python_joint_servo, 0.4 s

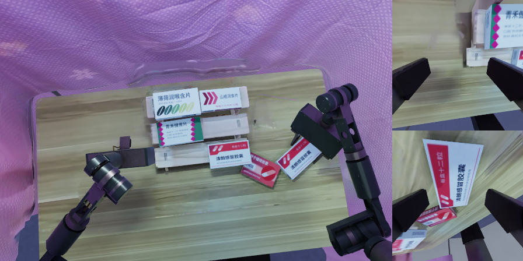R joints -65 95 -104 80 16 -123 -105, 439 -324 74, -35 13 -93, -76 -62 20, 79. L joints -110 -91 134 -110 -11 112 -48, 466 197 167, 19 -11 -97, -2 -99 11, 80. Camera 323 35 1099, 21 -2 -98, -10 -99 0
right.servo_j([-1.134, 1.655, -1.818, 1.402, 0.286, -2.145, -1.841])
right.gripper.move(0.079)
left.servo_j([-1.926, -1.590, 2.339, -1.914, -0.189, 1.957, -0.846])
left.gripper.move(0.080)

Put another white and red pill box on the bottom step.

right.servo_j([-1.145, 1.657, -1.823, 1.386, 0.282, -2.118, -1.844])
right.gripper.move(0.080)
left.servo_j([-1.922, -1.591, 2.341, -1.913, -0.190, 1.956, -0.845])
